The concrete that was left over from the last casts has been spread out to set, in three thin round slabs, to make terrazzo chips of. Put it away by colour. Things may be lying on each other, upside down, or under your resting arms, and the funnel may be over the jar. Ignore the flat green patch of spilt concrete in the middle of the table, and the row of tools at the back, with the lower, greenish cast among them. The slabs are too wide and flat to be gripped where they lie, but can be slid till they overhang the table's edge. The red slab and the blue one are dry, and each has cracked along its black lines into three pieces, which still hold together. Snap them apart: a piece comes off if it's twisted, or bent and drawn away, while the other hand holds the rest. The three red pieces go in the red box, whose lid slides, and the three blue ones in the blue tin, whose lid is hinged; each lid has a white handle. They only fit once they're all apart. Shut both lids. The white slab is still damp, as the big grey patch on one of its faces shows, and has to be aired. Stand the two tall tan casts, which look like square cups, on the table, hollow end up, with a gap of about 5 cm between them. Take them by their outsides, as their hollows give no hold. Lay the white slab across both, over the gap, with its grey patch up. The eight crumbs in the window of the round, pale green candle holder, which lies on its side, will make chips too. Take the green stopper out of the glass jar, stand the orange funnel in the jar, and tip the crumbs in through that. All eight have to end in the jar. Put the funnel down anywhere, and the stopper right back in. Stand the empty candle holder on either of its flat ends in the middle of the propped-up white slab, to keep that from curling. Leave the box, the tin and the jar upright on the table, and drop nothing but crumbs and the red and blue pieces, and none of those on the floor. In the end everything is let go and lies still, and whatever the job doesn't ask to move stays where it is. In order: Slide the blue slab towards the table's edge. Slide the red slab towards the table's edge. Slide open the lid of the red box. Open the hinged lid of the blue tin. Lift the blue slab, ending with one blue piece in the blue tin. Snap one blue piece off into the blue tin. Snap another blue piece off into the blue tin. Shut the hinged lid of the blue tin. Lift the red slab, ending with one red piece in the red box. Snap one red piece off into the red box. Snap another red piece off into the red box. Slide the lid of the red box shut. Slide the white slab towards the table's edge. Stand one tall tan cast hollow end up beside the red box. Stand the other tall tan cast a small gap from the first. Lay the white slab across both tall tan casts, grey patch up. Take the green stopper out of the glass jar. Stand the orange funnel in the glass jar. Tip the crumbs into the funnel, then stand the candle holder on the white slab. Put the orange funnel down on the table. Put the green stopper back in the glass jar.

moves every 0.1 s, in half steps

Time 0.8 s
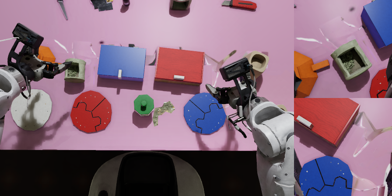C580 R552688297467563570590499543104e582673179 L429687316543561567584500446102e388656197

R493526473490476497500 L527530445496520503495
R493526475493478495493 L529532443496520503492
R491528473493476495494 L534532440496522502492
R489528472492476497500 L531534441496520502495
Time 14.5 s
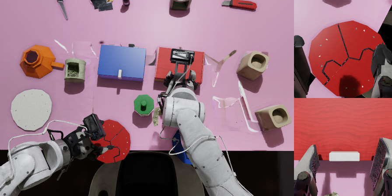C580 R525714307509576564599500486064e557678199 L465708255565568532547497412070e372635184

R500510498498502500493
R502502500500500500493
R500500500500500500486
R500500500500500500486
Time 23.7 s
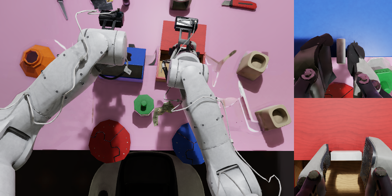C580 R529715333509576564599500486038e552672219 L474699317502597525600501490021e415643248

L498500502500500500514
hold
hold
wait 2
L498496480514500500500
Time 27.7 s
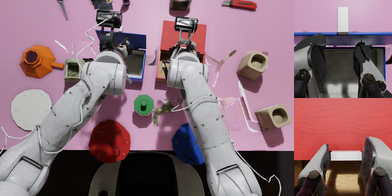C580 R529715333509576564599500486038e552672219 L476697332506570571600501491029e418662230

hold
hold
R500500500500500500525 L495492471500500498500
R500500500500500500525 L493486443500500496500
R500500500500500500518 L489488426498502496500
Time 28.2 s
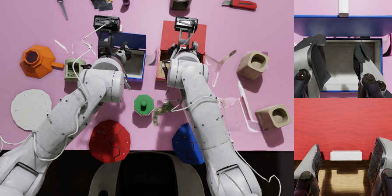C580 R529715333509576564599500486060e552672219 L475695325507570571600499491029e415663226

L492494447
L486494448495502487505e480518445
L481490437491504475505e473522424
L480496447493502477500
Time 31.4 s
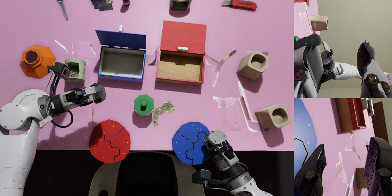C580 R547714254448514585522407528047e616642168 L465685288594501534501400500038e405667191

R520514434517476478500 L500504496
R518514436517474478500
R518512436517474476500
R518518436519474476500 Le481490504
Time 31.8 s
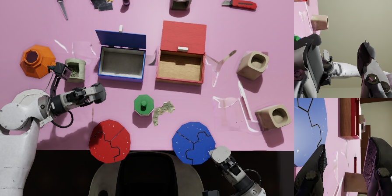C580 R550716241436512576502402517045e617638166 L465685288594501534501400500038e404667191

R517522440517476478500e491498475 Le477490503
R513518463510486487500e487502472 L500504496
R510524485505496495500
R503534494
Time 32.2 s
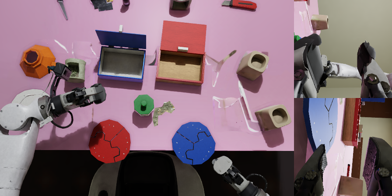C580 R552721234430513570493401511045e615640163 L465686288594501534501400500038e402666191

R500534498502498498500
R500526498
R502522500502498498500e474524481 Le487494505
R500518498e473522477 Le485492504
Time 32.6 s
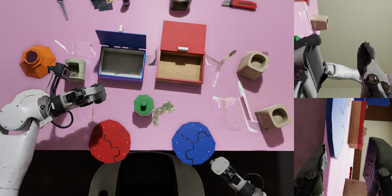C580 R552726233429513569491401509045e611645161 L465686288594501534501400500038e401665191

R504514500
R502514498500500498500
R502514500
R500514500e477518487
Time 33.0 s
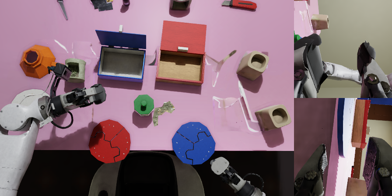C580 R552729233429513569490401509045e608647159 L465686288594501534501400500038e400665191

R500508500e476516483
R504502502
hold
hold
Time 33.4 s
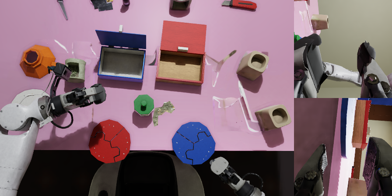C580 R553730233429513569491401509045e605649157 L465686288594501534501400500038e400665191

hold
R486502514505498505491
R473504527509498509491
R474502529509500509494
R481502524503500504494e470526494
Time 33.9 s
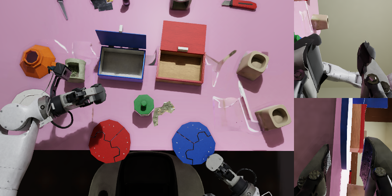C580 R548731236427507568495400505036e601654159 L465686288594501534501400500038e400665191

R485500522502502500494
R485496520
R486496516
R490496513
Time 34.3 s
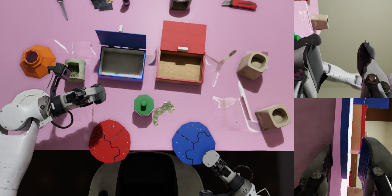C580 R546731239428507569495400505031e598656157 L465686288594501534501400500038e400665191

R490488513502500502486e482506486
R490480513502500502486e480502479
R495484509502502500473
R498492502502500500481
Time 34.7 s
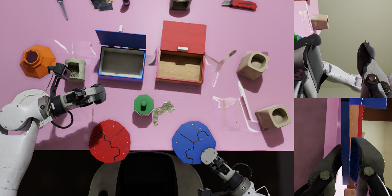C580 R544729241428506569496400504008e596657155 L465686288594501534501400500038e400665191

R498496500500500500491
R500498500500500500493
R500498502500500500493
R500498502502500500493
hold
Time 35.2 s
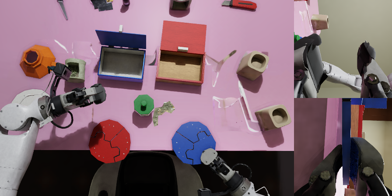C580 R544729241428506569496400505007e596657155 L465686288594501534501400500038e400665191

hold
R498496502
R498496502
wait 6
R499472510 L523500513500494500500
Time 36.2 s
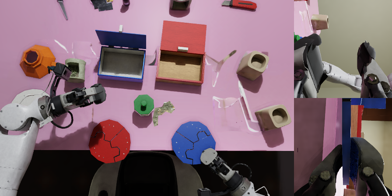C580 R544728241428506569496400504007e596656155 L466686289594501535501400500038e401665191

R496444520 L547500524500486500500
R494452513 L545500513500490498500
R481464522 L535500506
R469468539500498500493 L535504512498496500500
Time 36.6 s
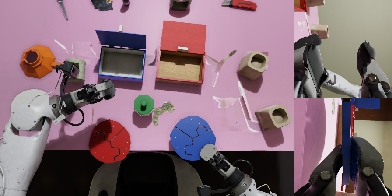C580 R541719246428506569496400505007e599653153 L473686292591501541501400500038e404667191

R463456552e488512503 L544502517
R478470536e488512501 L531500510
R476470535504498502493 L511500505
R468472545
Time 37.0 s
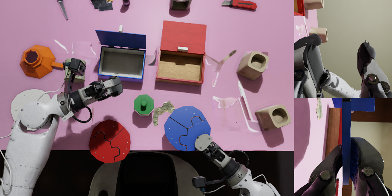C580 R536713254428506569496400504007e597655154 L478685294591501542501400500038e407668193

R459460553
R472472535
R472472535502498504493
R466470544
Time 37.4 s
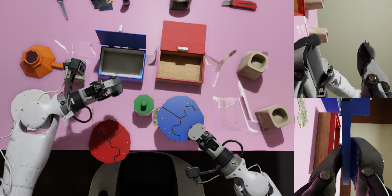C580 R530708262427505568497400504007e596658157 L478686294591501542501400500038e407668193

R459458555504498502493
R473470537e507510527
R472472535e508510531
R465470542502498502493
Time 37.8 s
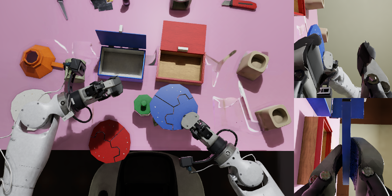C580 R524702270427503568497400502007e596661162 L478686294591501542501400500038e407668193

R457458553
R473472537
R474470535
R466470544502498502493e501514542
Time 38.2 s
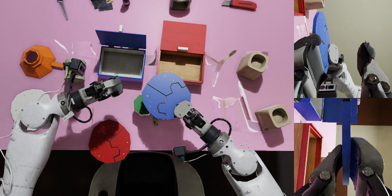C580 R518696279426502568499400501007e594665168 L478686294591501542501400500038e407668193

R461460552e500516550
R474474535
R479480528
R477480527
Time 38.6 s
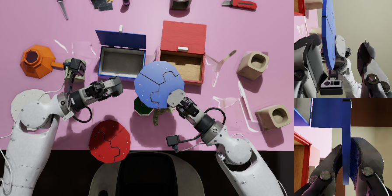C580 R512691286426501567499400501007e593667175 L478686294591501542501400500038e407668193

R479478528
R483482522e505504529
R486488516502500502493e509500527
R489492511
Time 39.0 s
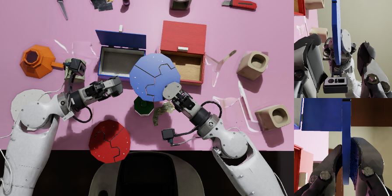C580 R509688290426499567500400499007e592668179 L478686294591501542501400500038e407668193

R491494511
R493494511
R493494511
R491494511
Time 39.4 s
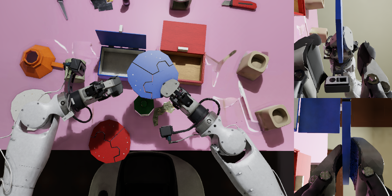C580 R508686292426499567500400499007e592669181 L478686294591501542501400500038e407668193

R493496507e506498517
R498500504e510496513
hold
hold
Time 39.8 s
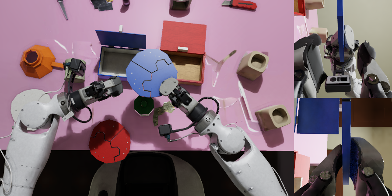C580 R507686293426499567500400499007e593669183 L478686294591501542501400500038e407668193

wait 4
L517502506
L533504514
L537502515
L525502509
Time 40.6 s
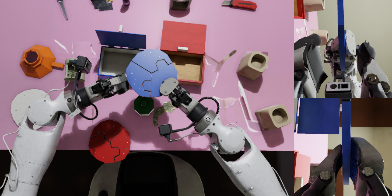C580 R507686293426499567500400500007e593669183 L483686296591501542501400500038e410669195

L521500507
L519500506
L519500506
L515500506
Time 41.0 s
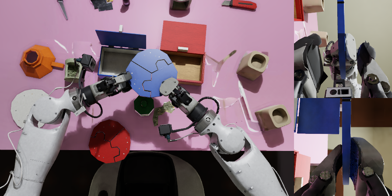C580 R507686293426499567500400500007e593669183 L486687298591501542501400500038e412670197

L515500506
L515500506
L515500506
L510500503500500500462
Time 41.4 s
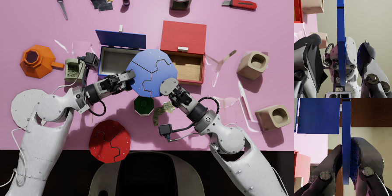C580 R507686293426499567500400500007e593669183 L488686299591501542501400500032e413670198

L504500500500500500462
L502502498500500500474
L502502498500500500493
L502502498500500500493
L502502498500500500493
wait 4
L500502498486500500493
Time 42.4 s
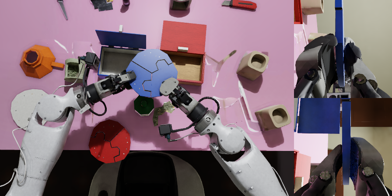C580 R507687293426500567500400500007e593669183 L489687299591502542501400502007e413670198

L500502498474500499493
L500498498470500498493
L500496498468500496493
L498494500468500496493
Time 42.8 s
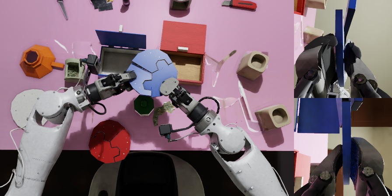C580 R507686293426499567500400499007e593669183 L489688299591510541500403525007e412670198

L498494500470502496493
L484492498480502498493
L472490499490500499493
L464490500
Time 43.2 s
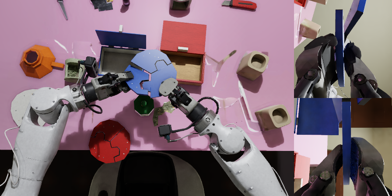C580 R507686293426499567501400499007e593669183 L486688298591514539499407537007e411670198

R504502502 L466494500
L470496500
L476496501
L478496501
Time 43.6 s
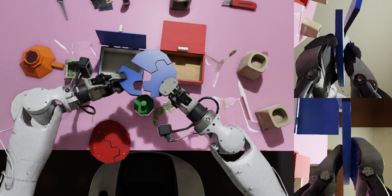C580 R507686293426499567501400499007e593669183 L481687298591514539499407537007e409669197

L480496502
L480496502
L480496502
L484496502
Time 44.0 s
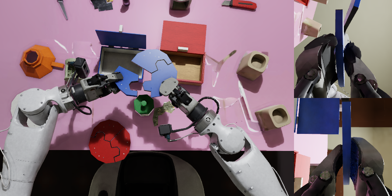C580 R507686293426499567501400499007e593669183 L479687298591515539499407537007e407668196

L490496503
L494496503
L494496503
L496498503
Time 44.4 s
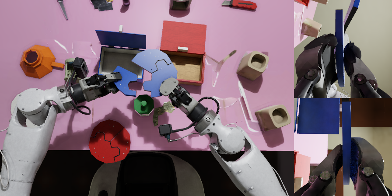C580 R507686293426499567501400499007e593669183 L478687298591514539499407538007e407668196

L496496502
L496496502
L498496502
L498496502
L498496502
L498496502
L498496502
L498496502
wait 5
L494510485496494514493
L488520468492488529493
L486526466491488537493
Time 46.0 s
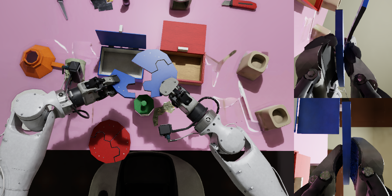C580 R507686293426499567501400499007e593669183 L476690295586528544509409541007e404667192

L489524474492488535493
L489522495492486535493
L489524505492486535493
L491522525492488535493
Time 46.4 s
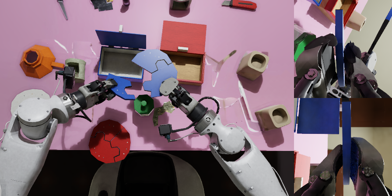C580 R507686293426499567501400499007e593669183 L472695295570552549527417549007e403666190

L493520541492488535493
L494516562494488532493
L500514568495488528493
L499512556495492522493
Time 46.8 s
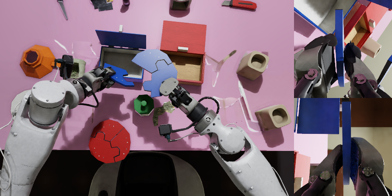C580 R507686293426499567501400499007e593669183 L470699306552568551540427556007e406667202

L503514557496494518493
L500524564496492520493
L501524571496492520493
L502516547496496514493
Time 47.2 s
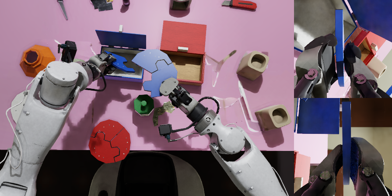C580 R507686293426499567501400499007e593669183 L470703318541575552545434560007e410666214

L507530529497498508493
L504550521499500508493
L508554517
L506540513
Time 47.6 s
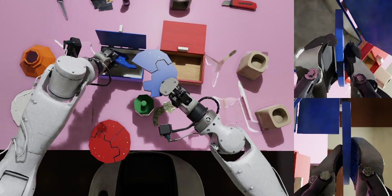C580 R507686293426499567501400499007e593669183 L471711323538577551547436561007e410664219

L505532509
L507528505
L508526503
L506520503
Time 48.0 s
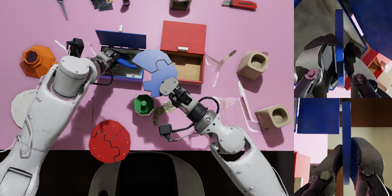C580 R507686293426499567501400499007e593669183 L471715324538577551547436561007e412664220

L506518503
L506518503
L506518501
L504516500
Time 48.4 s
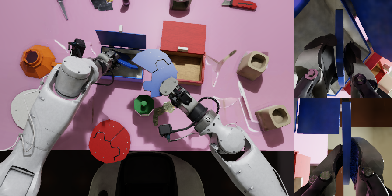C580 R507686293426499567501400499007e593669183 L472718325538577551547436561007e413665221

L504510500e497496506
L502506500e495496505
hold
hold
